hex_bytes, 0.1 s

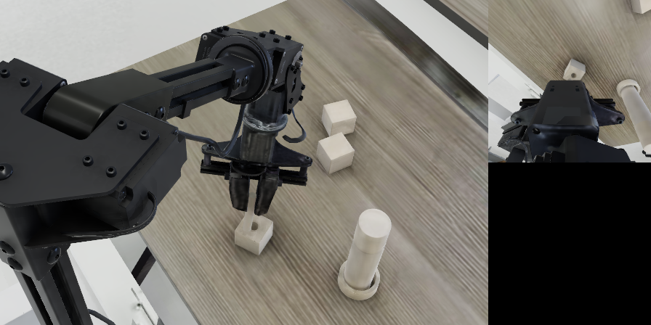R 8 527 347, -11 97 -22, 99 9 -9, 7. Camera 603, 0 81 59, 100 0 0

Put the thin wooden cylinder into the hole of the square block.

7FA7FE7FB800800800FFF
